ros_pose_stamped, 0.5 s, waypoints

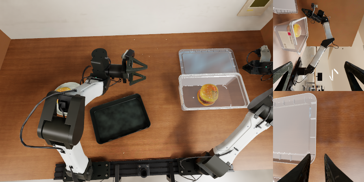R 459 -578 60, 50 18 -85, -1 -98 -21, 25. L 376 -17 212, -12 -99 0, 1 0 100, 92. Camera 67 26 789, 37 -1 -93, -5 -100 -1
right_pose: {position: {x: 0.4594, y: -0.5782, z: 0.0603}, orientation: {x: -0.960, y: 0.032, z: -0.257, w: 0.103}}
right_gripper: {position: 0.0246}
left_pose: {position: {x: 0.3755, y: -0.0168, z: 0.2116}, orientation: {x: 0.707, y: -0.038, z: -0.046, w: 0.705}}
left_gripper: {position: 0.0924}

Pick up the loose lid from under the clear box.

right_pose: {position: {x: 0.4570, y: -0.5769, z: 0.0620}, orientation: {x: -0.961, y: 0.036, z: -0.256, w: 0.103}}
right_gripper: {position: 0.0235}
left_pose: {position: {x: 0.3755, y: -0.0170, z: 0.2114}, orientation: {x: 0.707, y: -0.038, z: -0.046, w: 0.705}}
left_gripper: {position: 0.0926}
